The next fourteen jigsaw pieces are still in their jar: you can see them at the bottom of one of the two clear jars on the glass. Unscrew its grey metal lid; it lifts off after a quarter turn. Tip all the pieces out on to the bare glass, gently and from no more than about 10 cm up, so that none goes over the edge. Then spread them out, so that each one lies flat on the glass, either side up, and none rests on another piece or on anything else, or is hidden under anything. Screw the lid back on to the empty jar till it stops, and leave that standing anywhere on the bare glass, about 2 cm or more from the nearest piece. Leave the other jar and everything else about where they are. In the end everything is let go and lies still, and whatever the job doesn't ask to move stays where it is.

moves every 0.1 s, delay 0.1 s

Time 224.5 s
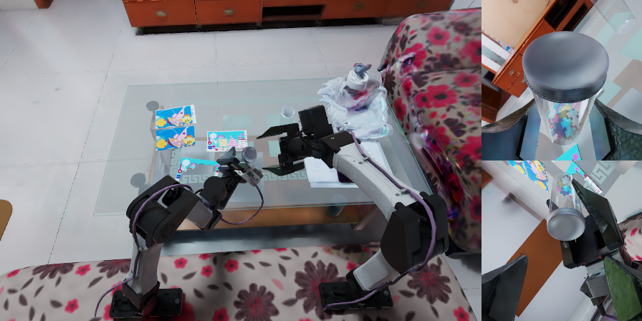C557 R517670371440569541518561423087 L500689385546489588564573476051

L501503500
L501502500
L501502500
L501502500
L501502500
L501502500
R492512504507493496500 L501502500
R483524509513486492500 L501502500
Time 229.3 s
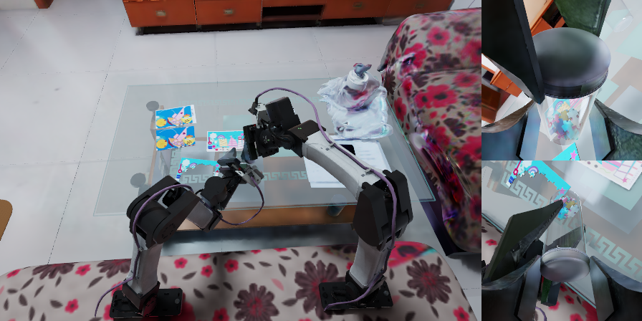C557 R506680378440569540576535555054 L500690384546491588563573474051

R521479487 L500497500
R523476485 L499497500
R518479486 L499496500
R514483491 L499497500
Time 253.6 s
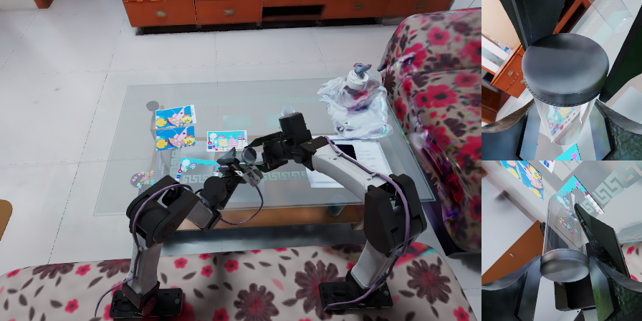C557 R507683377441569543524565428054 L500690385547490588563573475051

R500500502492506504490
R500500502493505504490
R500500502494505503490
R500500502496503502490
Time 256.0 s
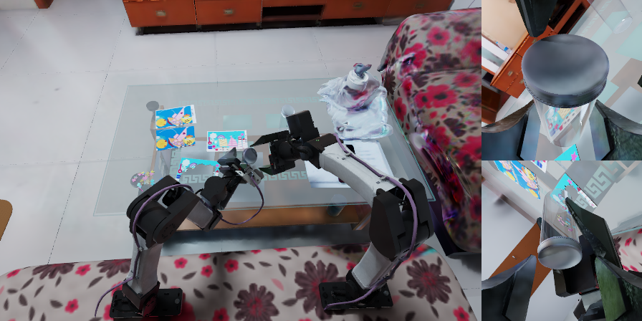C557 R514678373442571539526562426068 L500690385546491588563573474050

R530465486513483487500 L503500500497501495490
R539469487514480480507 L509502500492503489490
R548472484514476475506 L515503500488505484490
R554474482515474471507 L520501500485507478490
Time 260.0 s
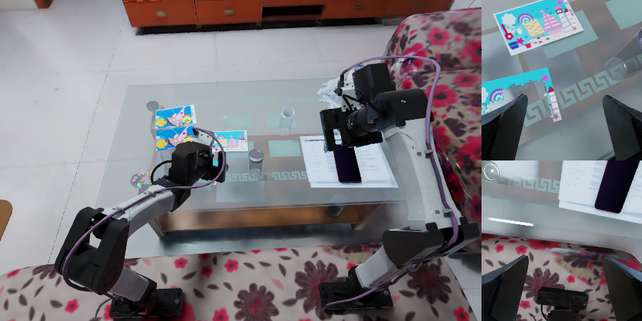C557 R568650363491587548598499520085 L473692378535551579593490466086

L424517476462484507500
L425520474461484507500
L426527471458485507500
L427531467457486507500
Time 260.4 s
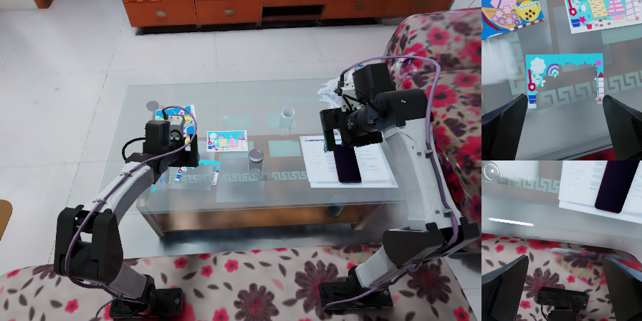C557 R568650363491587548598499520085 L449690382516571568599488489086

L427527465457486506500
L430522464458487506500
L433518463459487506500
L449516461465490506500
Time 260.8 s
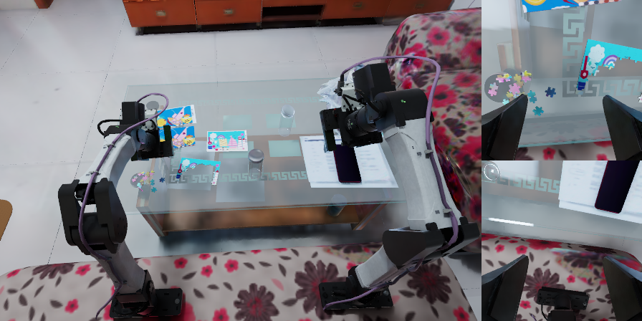C557 R568650363491587548598499520085 L426694386504588547599490509086

L463514458469493505500
L481510457475497504500
L491506462481500503500
L497505466484501503500
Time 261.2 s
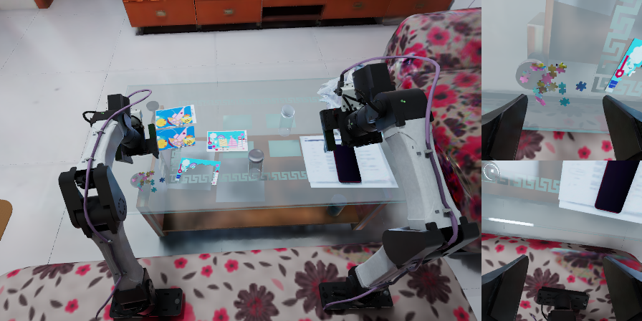C557 R568650363491587548598499520085 L417696383499594533598494518086

L497505469486501503500
L496504472487501503500
L496504474488501503500
L497503476489501502500
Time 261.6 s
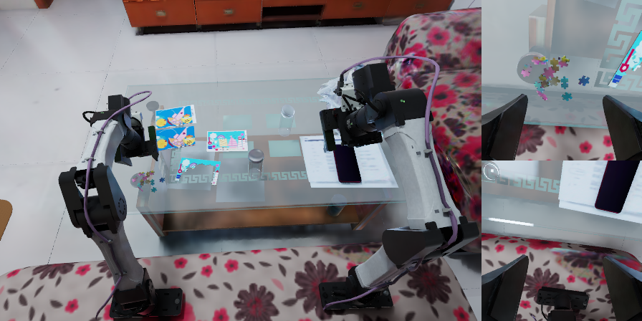C557 R568650363491587548598499520085 L416696380498595530598497518086

L499503480491501501500
L500502485493500500500
L501501490496500500500
L501501494
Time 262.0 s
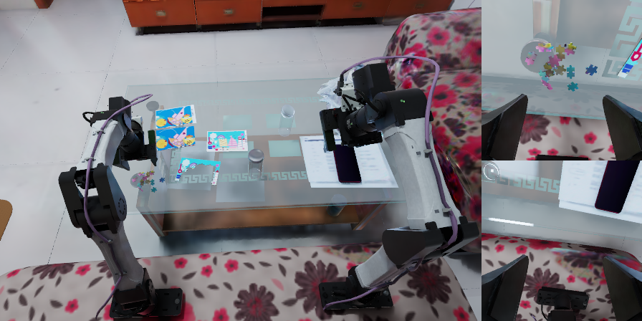C557 R568650363491587548598499520085 L415697376497597523599500517086

L501500498
hold
hold
hold
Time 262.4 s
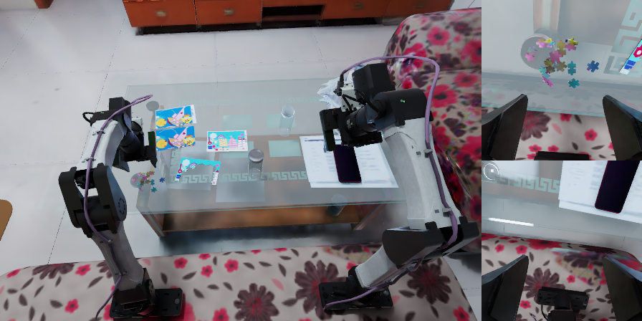C557 R568650363491587548598499520085 L415697376496597522599500517086

hold
L498503497500493499491
L496505494499485499491
L493512488498472498474
L489518481497460497480
L486523478497452497468
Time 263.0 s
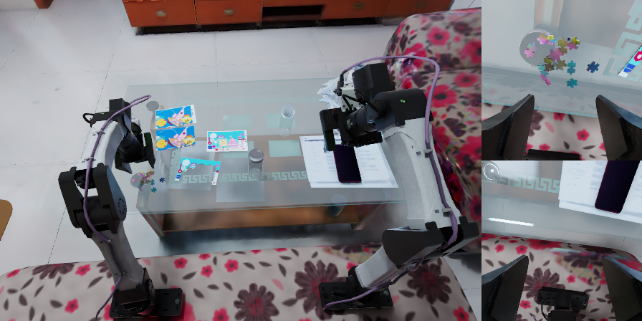C557 R568650363491587548598499520085 L415701372495598517594499534059

L484520481499448499480
L485519487502450501472
L487520491503452502483
L490519497505465502489
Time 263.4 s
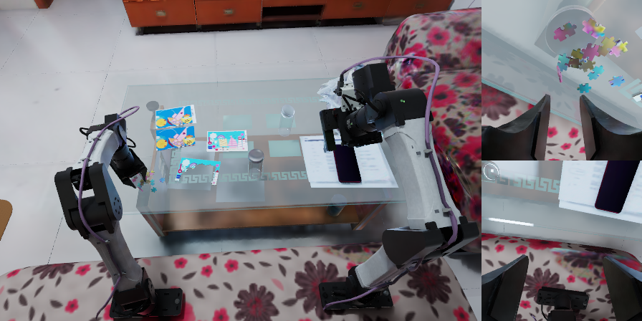C557 R568650363491587548598499520085 L410710364491599505568503573023

L493517503506477503500
L495513507507487503500
L496510507506492503500
L496505507505495502495
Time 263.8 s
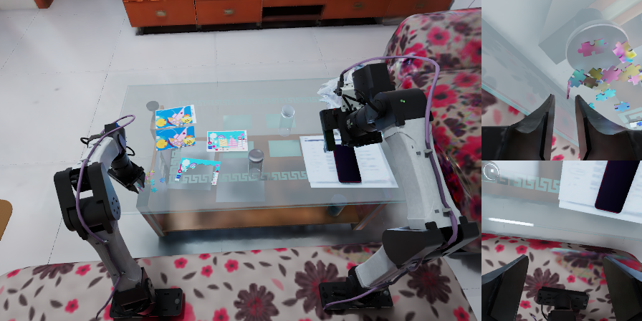C557 R568650363491587548598499520085 L409715364489599505555502583023

L497502505504496502495
L497501503503497502488
L497501502503497501491
L498502502503498501485
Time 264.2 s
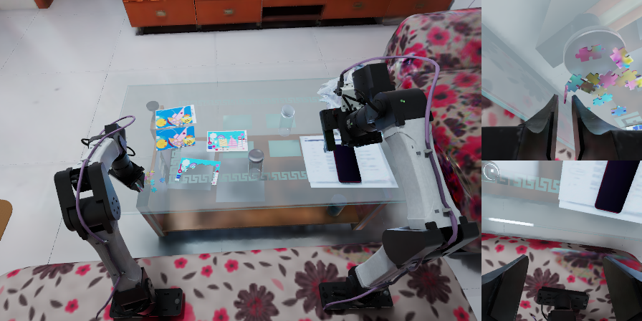C557 R568650363491587548598499520085 L409716364488599506554501584009

L498502501502498501490
L498500501502498501500
L498500501
L498500501
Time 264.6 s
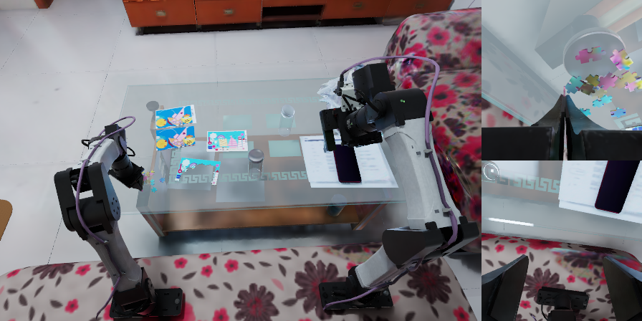C557 R568650363491587548598499520085 L409716364488599507553501585000

L498500501
hold
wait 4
L499490501
L499481500
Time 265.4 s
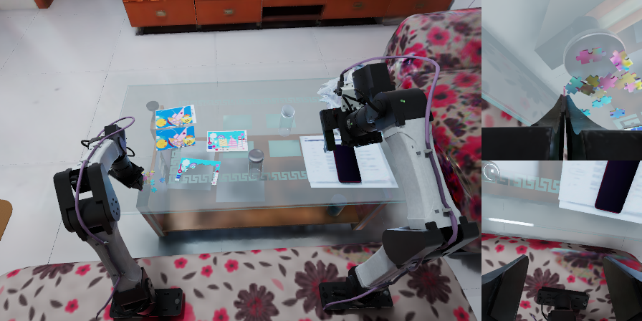C557 R568650363491587548598499520085 L409716365488599507552500585000

L495478496497509504500
L492475494494519508500
L490477489490528511500
L489481484486535512500
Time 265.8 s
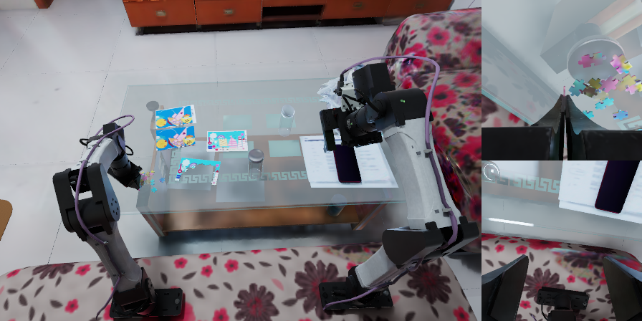C557 R568650363491587548598499520085 L405714364481598507560506580000

L489483481484538513500
L491482482483541514500
L493489483484537513500
L495497483485533511500
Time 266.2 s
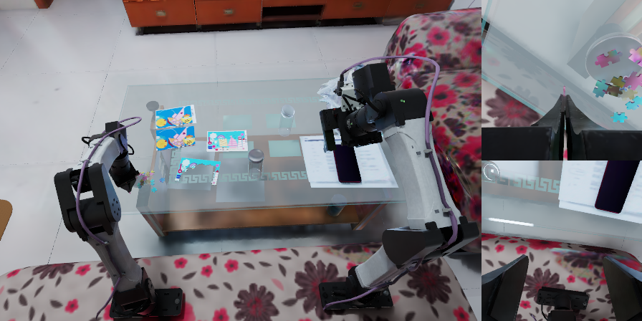C557 R568650363491587548598499520085 L400712361469595503580524555000

L497505488489523507500
L499508495494516504500
L502505501498510502500
L504504503499507501500
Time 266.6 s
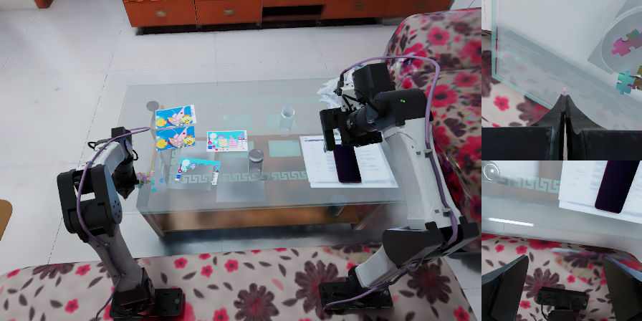C557 R568650363491587548598499520085 L399716356464593501586533540000

L505498503499506500520
L505494503498505500520
L506493501498505499532
L506492501498505499517
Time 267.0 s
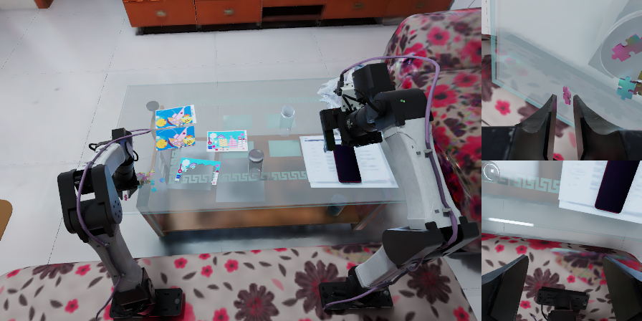C557 R568650363491587548598499520085 L398716357463593502586533539026

L506481502498505499500
L508472502499504498494
L510473504498510496494
L511477505498517495495
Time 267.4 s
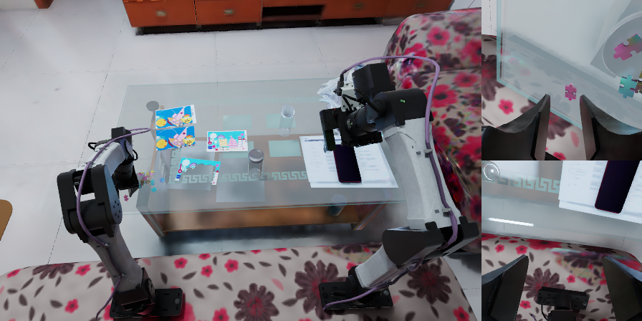C557 R568650363491587548598499520085 L397713358462592503586534538030

L516484507496529491500
L520489511495540487500
L523493514495547484500
L525494517496551482500
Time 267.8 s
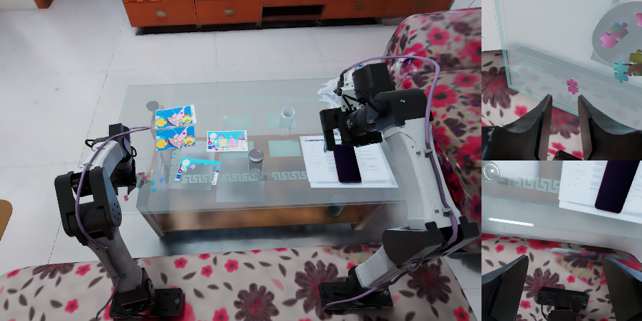C557 R568650363491587548598499520085 L399711359469595507595530512029

L525494519497553482500
L525493521498553481500
L523492522499553481500
L523492523499554481500
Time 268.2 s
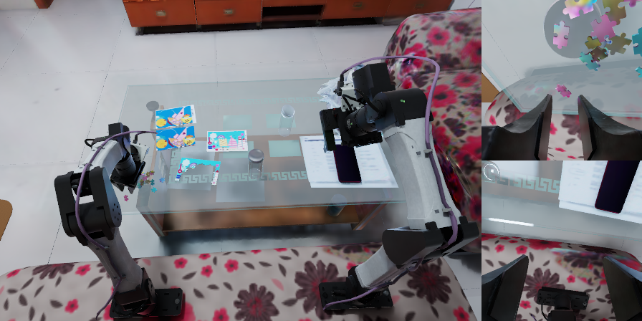C557 R568650363491587548598499520085 L402711364487598515593518467029

L525501517496551481500
L525510511493547482500
L523516504492534485500
L521516499493522487500
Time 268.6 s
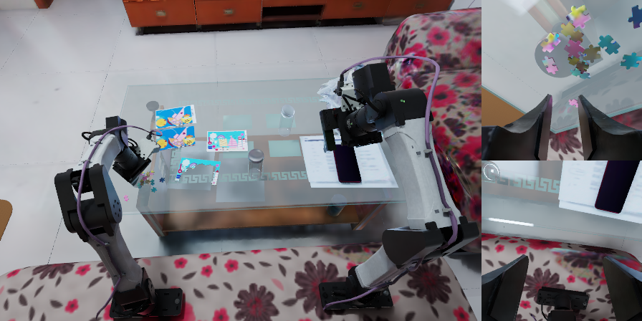C557 R568650363491587548598499520085 L405711370503599515573509432029

L518509497495513490500
L516505498496509491500
L515504497496507492500
L515504497496505492500
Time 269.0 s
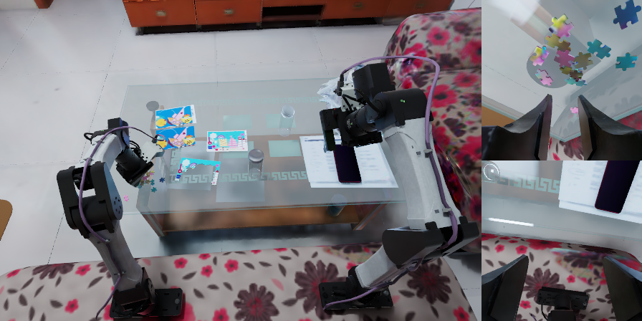C557 R568650363491587548598499520085 L406713370505599514567507426029

L515504497496504492500
L515504497496504492500
L513503497496504493500
L510502497497503495500
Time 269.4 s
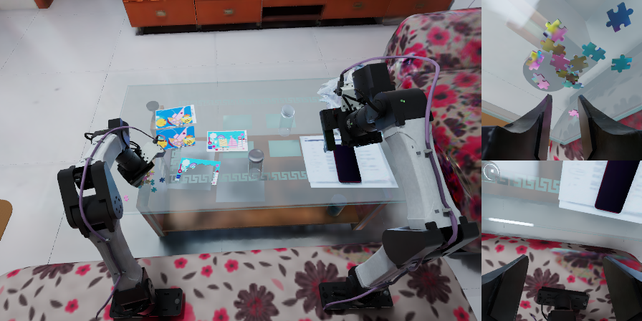C557 R568650363491587548598499520085 L408714370510599512566503425029

L506500497498501497500
L503499498
hold
hold
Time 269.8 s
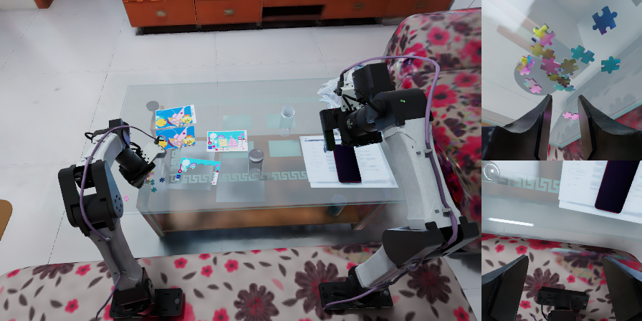C557 R568650363491587548598499520085 L409713369513599510565499424029

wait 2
L501505501
L503508501
L503513501
L503518501
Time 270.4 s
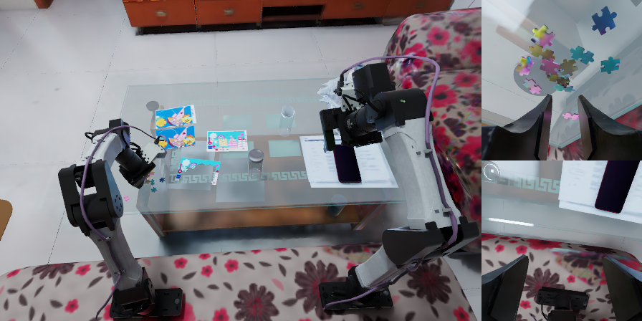C557 R568650363491587548598499520085 L409714369513599509565499424029

L502520501
L502521501
L502516502
L502512502
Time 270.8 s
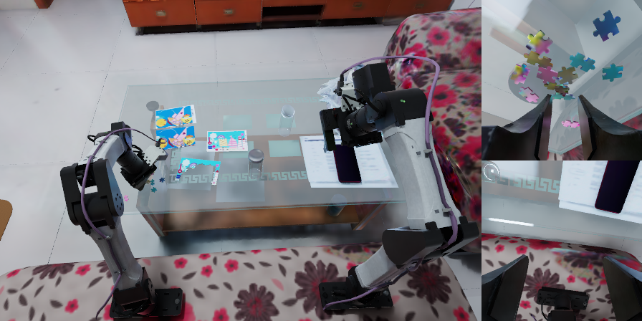C557 R568650363491587548598499520085 L409717368513599509565498424029

L502510501501500500495
L502510501501500500495
L503507501501500500495
L503505500501500500495
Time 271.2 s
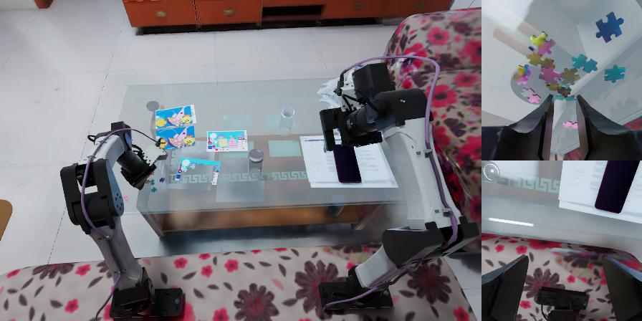C557 R568650363491587548598499520085 L409717369513599509565499424024

L503506500500500500495
L503506500500500500495
L503506500500500500495
L503506500500500500495
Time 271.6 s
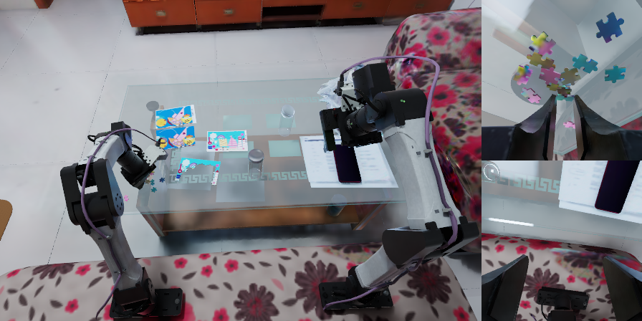C557 R568650363491587548598499520085 L409717369513599510565499424017

L503506500500500500495
L503505500500500500495
L503505500500500500495
L503505499500500500508
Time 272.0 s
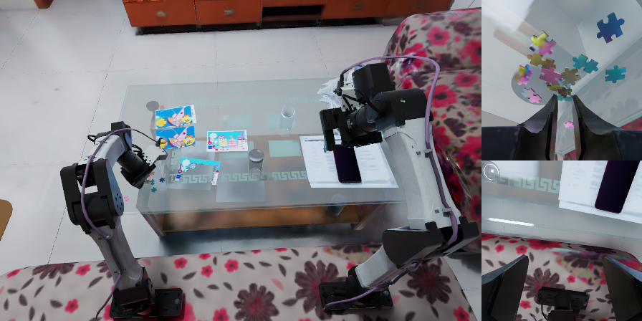C557 R568650363491587548598499520085 L409717369513599510565499424016

L503505499
L503505498
L503505498
L503505498
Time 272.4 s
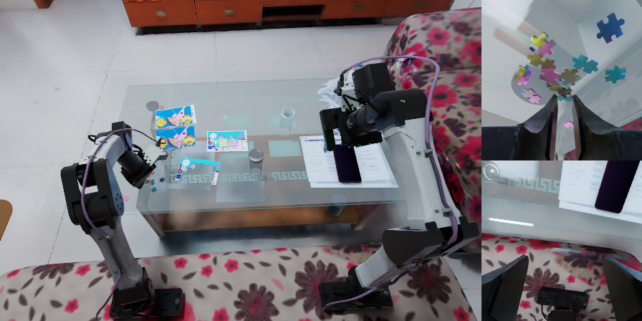C557 R568650363491587548598499520085 L409717369512599509565499424016

L503505498
L503496498
L503487498
L494481498500498499500
L486475497500495499500
L472477496501492500500
L460481495501488500500
L458492492500488500500
L464500493499490500500
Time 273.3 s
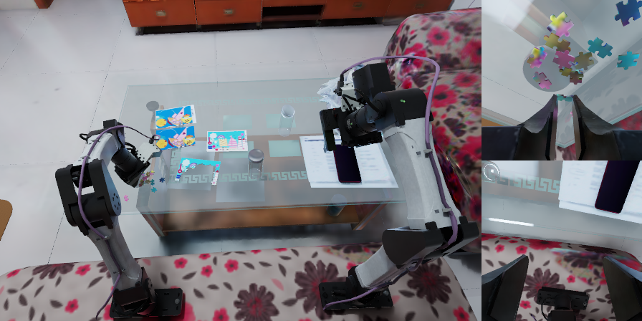C557 R568650363491587548598499520085 L401715369512599512571500430016

L479505496499494500500
L488504500
L492499503
L492500503
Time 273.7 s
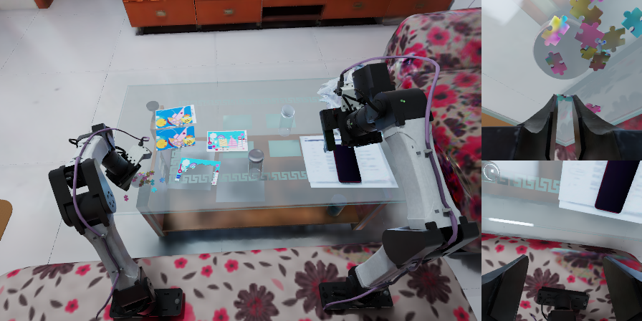C557 R568650363491587548598499520085 L397717367512599509574497433016

L492499502502498501514
L492499502502498501508
L492490502502499501509
L500500500500500500500
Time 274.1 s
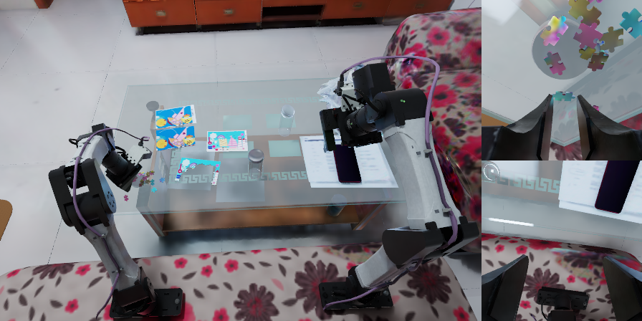C557 R568650363491587548598499520085 L398717367513599509574497433026

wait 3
L499491500
L499482500
L499475500
L499468500
